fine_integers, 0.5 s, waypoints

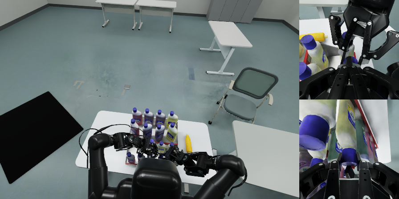R 301 -75 183, 33 54 -77, -86 52 0, 31. L 306 -64 208, -8 -82 -56, -99 11 -1, 0. Camera -42 8 1223, 65 4 -76, 9 -100 3
30130,-7530,18314,-12346,21793,4396,3119,30638,-6429,20790,15280,-17122,8180,0

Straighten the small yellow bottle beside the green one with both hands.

30102,-7416,18488,-12450,21698,4475,5461,30459,-6331,21365,15355,-17161,8076,0
